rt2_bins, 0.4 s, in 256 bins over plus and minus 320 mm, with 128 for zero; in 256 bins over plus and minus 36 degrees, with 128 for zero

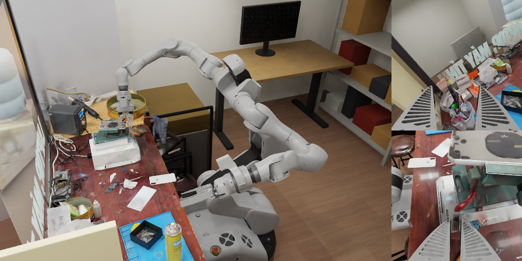R 508 -350 121, 7 46 -88, 99 -14 1, 21. L 401 555 409, 95 -11 -29, -25 -82 -52, 98. Base. Camera 612 1376 1275, -24 -79 -56, -96 29 0

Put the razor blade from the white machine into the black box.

0 128 127 127 128 129 127 236 128 128 128 128 128 128 42 128 128 128
